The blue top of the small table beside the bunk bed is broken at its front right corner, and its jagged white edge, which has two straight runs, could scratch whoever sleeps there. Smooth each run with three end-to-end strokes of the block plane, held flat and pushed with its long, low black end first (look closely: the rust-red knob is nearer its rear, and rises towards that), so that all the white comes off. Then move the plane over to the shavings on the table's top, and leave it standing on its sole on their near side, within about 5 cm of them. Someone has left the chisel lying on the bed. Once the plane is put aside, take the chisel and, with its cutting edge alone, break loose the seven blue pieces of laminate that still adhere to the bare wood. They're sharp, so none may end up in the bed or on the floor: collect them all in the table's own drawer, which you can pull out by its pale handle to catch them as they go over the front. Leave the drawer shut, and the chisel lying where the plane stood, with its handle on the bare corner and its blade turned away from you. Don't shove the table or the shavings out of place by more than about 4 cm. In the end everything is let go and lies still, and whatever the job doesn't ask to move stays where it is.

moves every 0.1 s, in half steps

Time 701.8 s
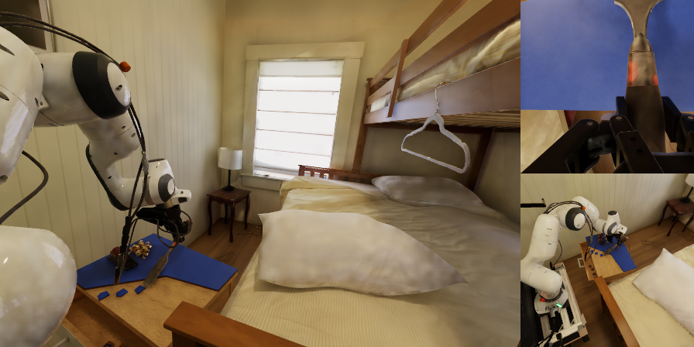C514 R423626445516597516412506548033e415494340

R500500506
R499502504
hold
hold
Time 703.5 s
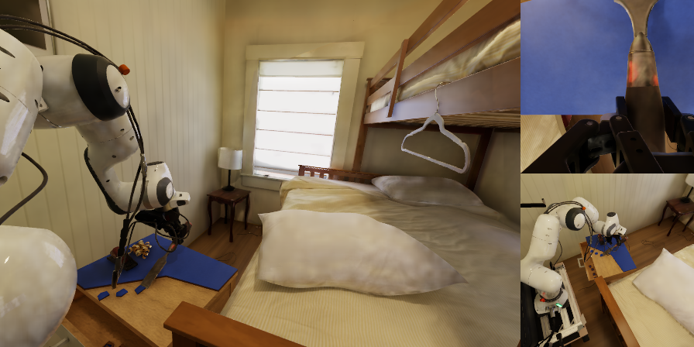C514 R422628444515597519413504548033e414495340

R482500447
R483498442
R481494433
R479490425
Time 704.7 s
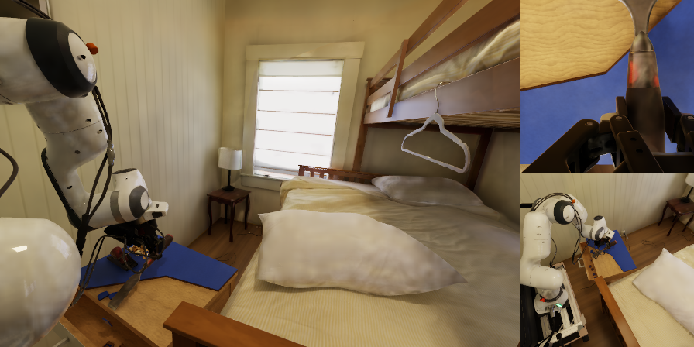C514 R410630422515597518413504549033e406486331

R505432513503500495490
R508432562507500494490
R508450595508500492490
R508468618508498490490
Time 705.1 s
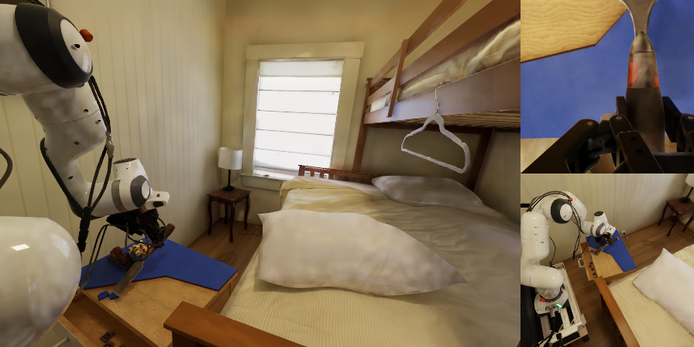C514 R409621430515596523413502550033e407484329

R506500596503498489490
R510528570501498489490
R510544539499498490490
R509548520498498492490
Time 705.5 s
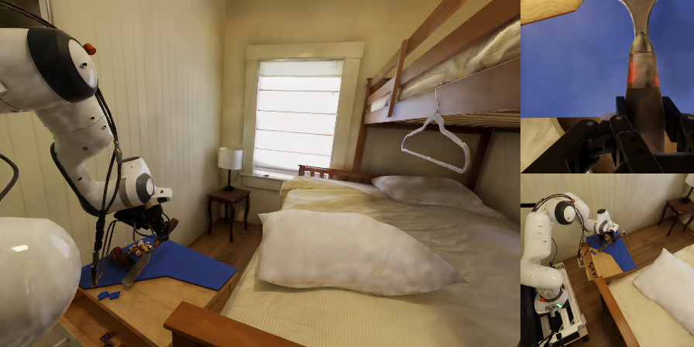C514 R410623439518595525413503549033e405490333

R507532511498500494490
R505516511
R505502511
R505496511
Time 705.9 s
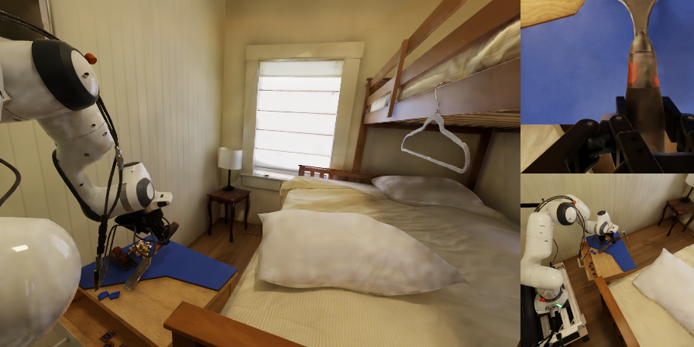C514 R410627440519595524413505550033e404493335

R504496509
R506496507
R505498505
R504500501
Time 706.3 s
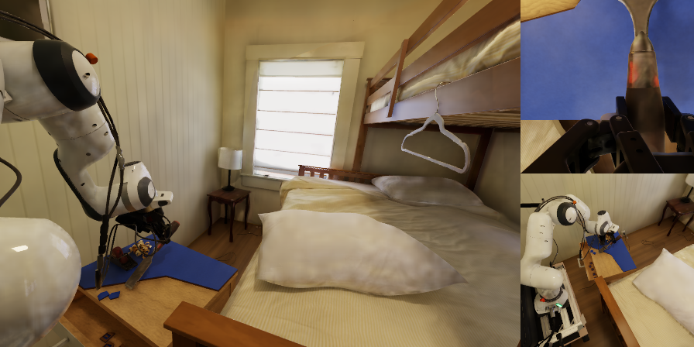C514 R410626441519595525413505550033e405493335

hold
hold
hold
hold
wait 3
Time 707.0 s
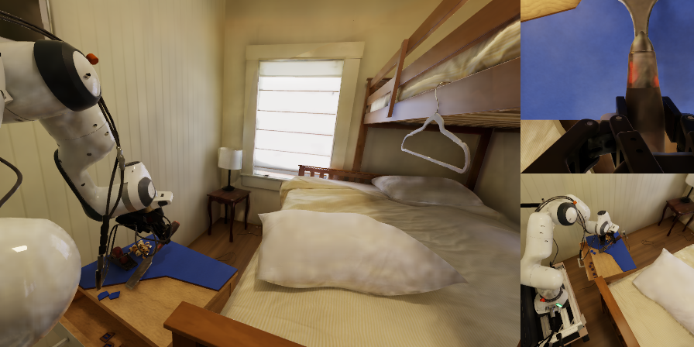C514 R410626441520595525413505549033e405493335

hold
R501508502
R501514504
R497514495
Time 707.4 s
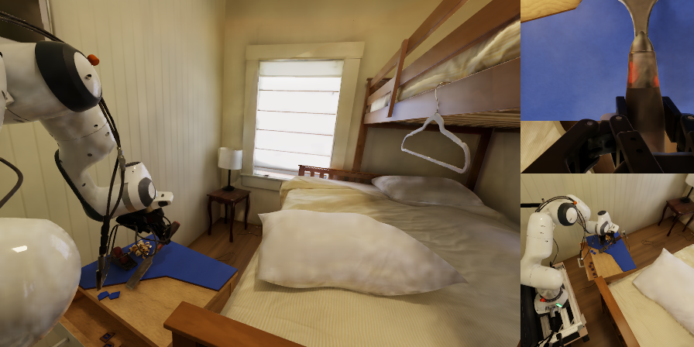C514 R411627441520595524413505549033e405493335

R492512486
R488508478
R486502471
R485500465
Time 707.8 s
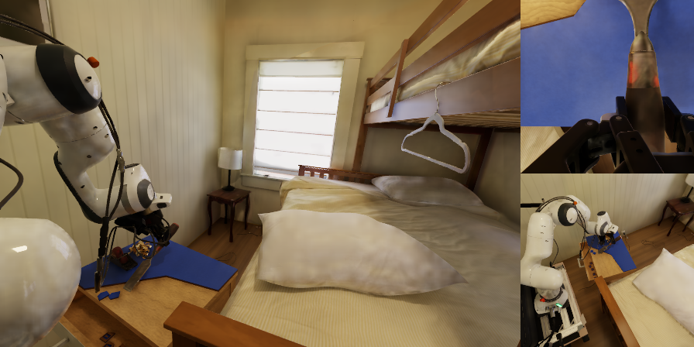C514 R410628440520595523413506550033e404494336

R485500456
R486498452
R486494448
R486490438
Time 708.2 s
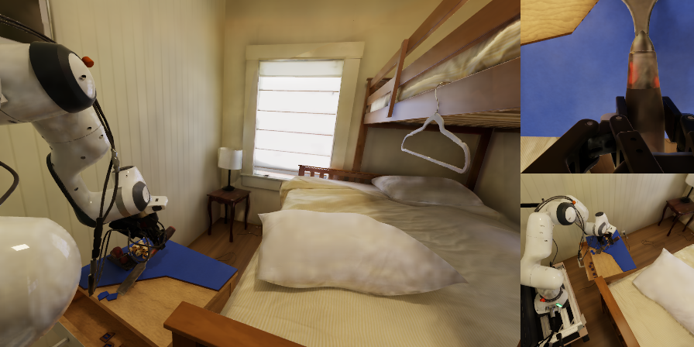C514 R406630436520595523413506549033e402493334

R483488426
R481486420
R480486416
R489466435
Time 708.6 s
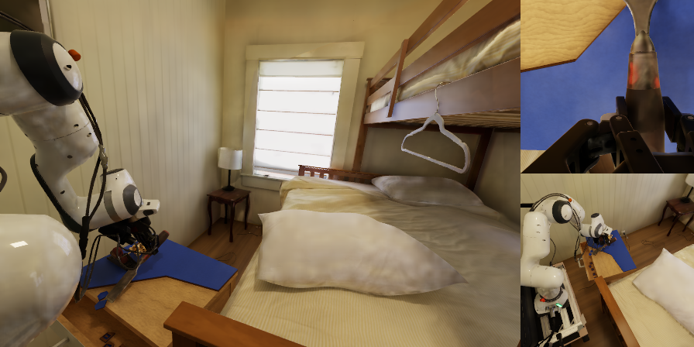C514 R403631429520595523413506549033e400491331

R498446453
R495434497508498498490
R488428534513498495490
R480446557514500492490
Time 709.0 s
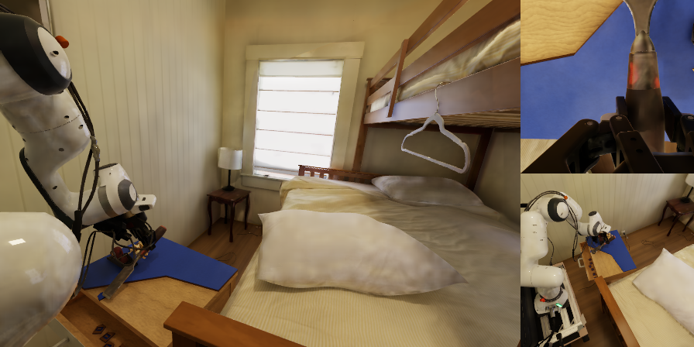C514 R401625430521594527413505549033e398488328

R471466572516500492490
R477494555511500493490
R489518538508500492490
R501532520504500493490
